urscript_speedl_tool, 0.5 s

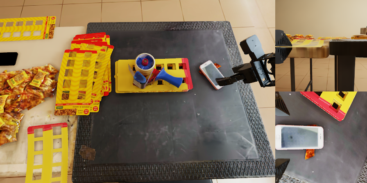R 382 683 361, -23 91 35, 84 0 54, 92. L -340 757 -153, -12 11 99, 1 99 -11, 2. Camera 749, 0 92 39, 100 0 0

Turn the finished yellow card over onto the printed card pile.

speedl(in_tool([0.000, 0.000, 0.001, 0.00, 0.00, 0.00]), a=5) # right
rq_move(35) # right
speedl(in_tool([0.001, -0.067, -0.007, 0.00, 0.00, -0.01]), a=5) # left
rq_move(255) # left
